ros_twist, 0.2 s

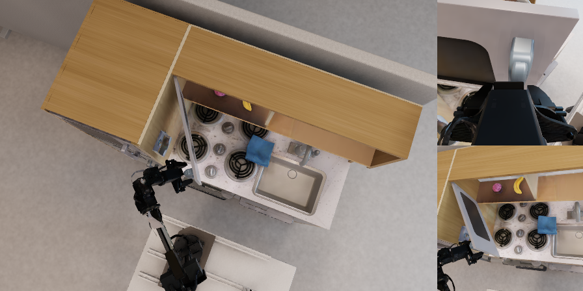R 228 76 412, 45 -56 -70, -76 -64 2, 40. Camera 171 -56 1433, 16 6 -98, 33 -94 -1

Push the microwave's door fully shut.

twist: {linear: {x: 0.131, y: -0.183, z: -0.001}, angular: {x: -0.02, y: -0.05, z: 0.74}}
gripper: {position: 0.039}
